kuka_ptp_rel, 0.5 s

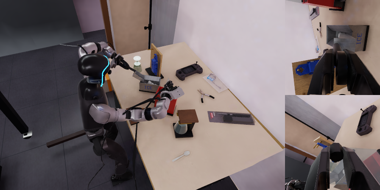R joints -73 -14 -47 19 54 89 2, 416 -64 254, 64 77 -3, 42 -39 -82, 19. L joints -87 110 -101 18 7 -69 10, 256 236 177, 57 -67 -47, -41 26 -87, 15. Camera 29 -636 965, 23 60 -77, 93 -36 0

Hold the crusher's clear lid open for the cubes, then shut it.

R: PTP_REL {A1 0.96, A2 -1.67, A3 2.73, A4 2.76, A5 7.14, A6 -2.65, A7 -4.31}
R: GRIP(13.8)
L: GRIP(0.0)
